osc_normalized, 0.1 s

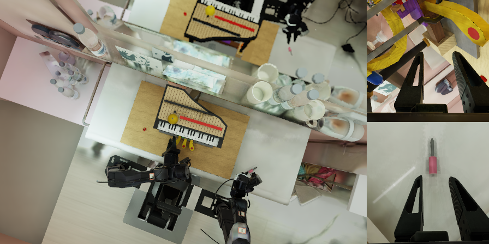R 251 -362 55, 51 -39 -76, -60 -80 1, 29. L 288 89 152, 85 25 -46, -52 34 -79, 32. Camera 329 46 1296, 6 2 -100, 36 -93 0

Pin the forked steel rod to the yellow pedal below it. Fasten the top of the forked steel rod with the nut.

[0.000, 0.000, 0.000, 0.000, 0.000, 0.000, 0.41, 0.001, 0.023, -0.014, -0.092, -0.014, 0.069, 0.36]
